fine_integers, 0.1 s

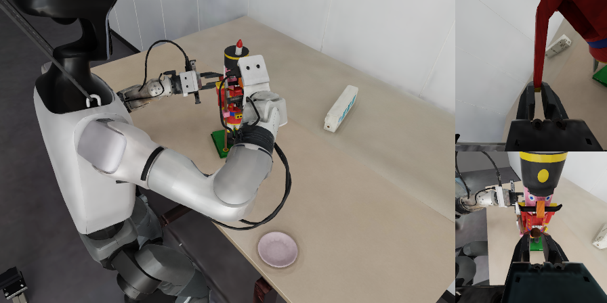R 312 -43 188, 26 83 -49, 96 -29 2, 18. L 366 132 136, 96 -30 0, -16 -51 -84, 11. Camera -66 -547 624, 40 61 -69, 83 -56 0
31153,-4277,18819,-18364,-13748,-10931,1767,36601,13153,13617,-15405,11739,-18119,1083

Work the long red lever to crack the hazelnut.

31706,-3425,18605,-18481,-13715,-10856,452,36610,13144,13620,-15403,11741,-18121,0
